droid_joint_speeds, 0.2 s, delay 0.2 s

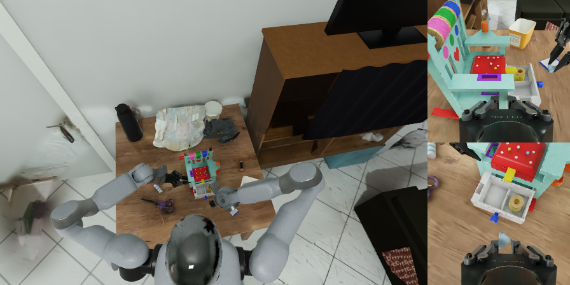R joints 36 59 -99 126 135 -17 48, 339 -51 81, 25 17 -95, 59 -81 1, 23. L joints 12 -23 48 -104 -48 20 35, 443 92 109, 19 -72 -67, -97 -26 0, 16. Camera -81 -37 1403, 52 0 -86, 3 -100 2

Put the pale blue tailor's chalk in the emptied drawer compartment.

[-0.11, 0.26, 0.26, -0.38, 0.31, -0.08, 0.10, 0.83, 0.00, 0.00, 0.00, 0.00, 0.00, 0.00, 0.00, 1.00]
